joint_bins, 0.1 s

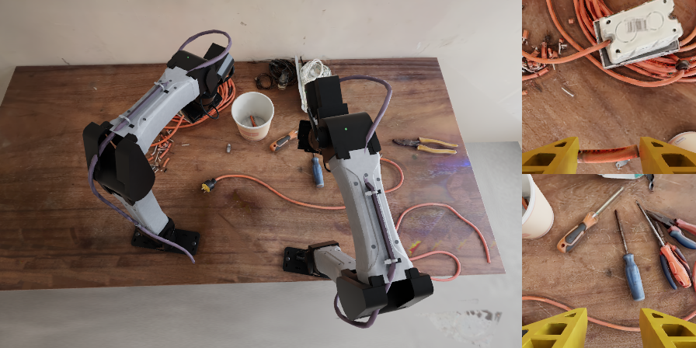R joints 20 74 82 -73 9 18, 277 -156 254, 45 -1 -89, 0 -100 1, 33. L joints -18 103 94 -73 -25 -70, 366 184 172, 24 36 -90, 81 -59 -2, 38. Camera -46 -70 826, 35 5 -94, 16 -99 0

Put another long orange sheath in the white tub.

128 128 128 128 128 128 93 125 136 142 122 132 131 75
